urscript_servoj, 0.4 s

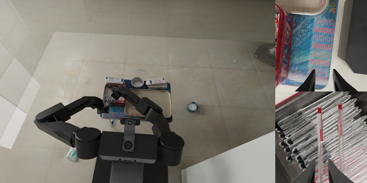R joints -51 -10 63 -51 -40 8 62, 500 183 40, 21 38 -90, 87 -49 0, 19. L joints 47 -61 -69 107 59 -36 -52, 331 210 98, 6 -42 -90, -99 -15 1, 26. Camera -180 -43 1248, 52 2 -85, 7 -100 1
servoj([-0.8923, -0.1746, 1.1005, -0.8886, -0.6937, 0.1476, 1.0764]) # right
rq_move(207) # right
servoj([0.8225, -1.0624, -1.1986, 1.8689, 1.0258, -0.6272, -0.9135]) # left
rq_move(189) # left

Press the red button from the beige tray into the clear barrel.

servoj([-0.9137, -0.0801, 1.0485, -1.1411, -0.7399, 0.1036, 1.2293]) # right
rq_move(204) # right
rq_move(188) # left
